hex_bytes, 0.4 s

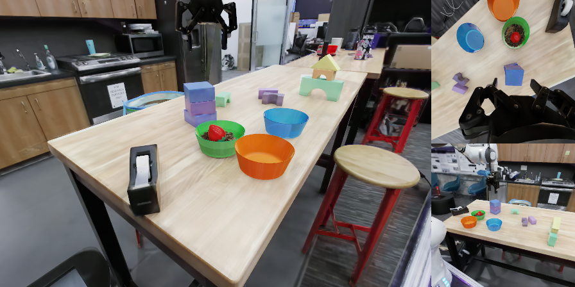R -21 57 591, 0 100 0, -94 0 -33, 89. Camera 266, -1 49 87, 100 1 0

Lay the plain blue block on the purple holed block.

801800804800800800000
